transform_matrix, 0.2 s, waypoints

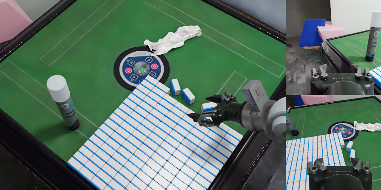R 358 -358 143, 72 4 -69, -2 -100 -7, 78. L 504 138 135, 88 -27 -40, -31 -95 -4, 68. Camera 137 76 987, 36 -36 -86, -70 -72 0
right matrix: 0.689 -0.015 0.724 0.358 -0.061 -0.997 0.037 -0.358 0.722 -0.069 -0.689 0.143; gripper: 0.078
left matrix: 0.367 -0.312 0.876 0.504 -0.158 -0.949 -0.272 0.138 0.917 -0.039 -0.397 0.135; gripper: 0.068

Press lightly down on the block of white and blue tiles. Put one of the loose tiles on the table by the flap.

right matrix: 0.763 -0.189 0.618 0.394 -0.185 -0.980 -0.070 -0.379 0.619 -0.061 -0.783 0.123; gripper: 0.056
left matrix: 0.400 -0.371 0.838 0.476 -0.198 -0.928 -0.316 0.081 0.895 -0.040 -0.445 0.115; gripper: 0.036
